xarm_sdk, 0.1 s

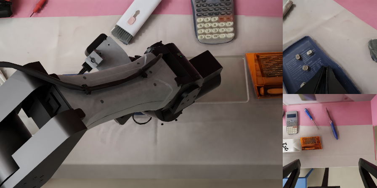R 278 -359 303, 48 1 -87, -1 -100 -2, 98. L 308 88 16, 44 57 -70, 77 -63 -3, 7. Camera -6 -1 835, 34 3 -94, 1 -100 -3
right.set_servo_cartesian([277.9, -358.8, 302.6, -179.0, -29.0, -1.3])
right.set_gripper_position(850)
left.set_servo_cartesian([307.8, 88.4, 15.7, -177.2, -45.9, 48.7])
left.set_gripper_position(56)

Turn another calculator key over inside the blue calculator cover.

right.set_servo_cartesian([277.9, -358.8, 302.7, -179.0, -29.0, -1.4])
left.set_servo_cartesian([310.0, 85.0, 39.1, -181.9, -44.7, 51.4])
left.set_gripper_position(3)
